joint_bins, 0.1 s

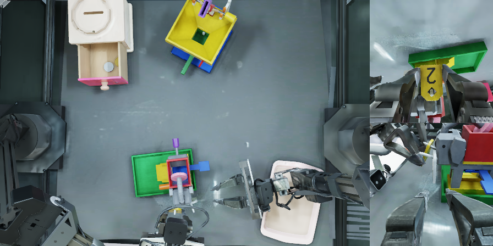R joints 26 24 58 14 -75 -2, -149 -64 74, -24 96 -15, 97 24 -1, 21. L joints -37 43 -26 30 97 -125, -199 44 80, 61 -2 -79, 9 99 5, 32. Camera 6 -4 876, 5 3 -100, 1 -100 -3

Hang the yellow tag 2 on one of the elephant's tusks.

128 128 128 128 128 128 90 128 128 128 128 128 128 0
